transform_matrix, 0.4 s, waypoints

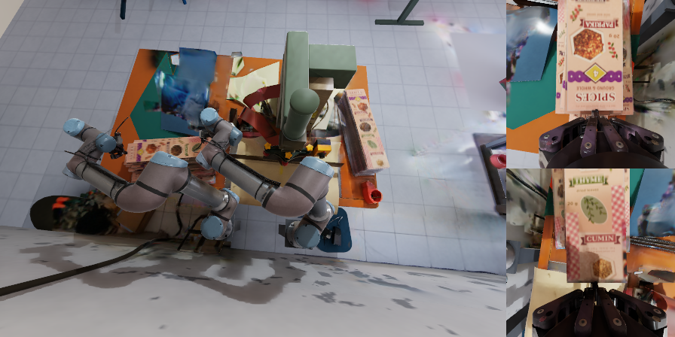R 459 244 202, -1 -1 -100, 99 15 -1, 1. L 368 813 211, 0 1 -100, -99 -16 -1, 0. Camera 46 -2 1182, 28 6 -96, 9 -100 -3
right matrix: -0.150 0.989 -0.005 0.459 0.989 0.150 -0.010 0.244 -0.009 -0.007 -1.000 0.202; gripper: 0.001
left matrix: 0.158 -0.987 0.005 0.368 -0.987 -0.158 0.010 0.813 -0.010 -0.006 -1.000 0.211; gripper: 0.000

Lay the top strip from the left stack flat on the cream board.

right matrix: -0.153 0.988 -0.001 0.438 0.988 0.153 -0.001 0.224 0.000 -0.001 -1.000 0.206; gripper: 0.000
left matrix: 0.156 -0.988 0.000 0.363 -0.988 -0.156 0.002 0.789 -0.002 0.000 -1.000 0.210
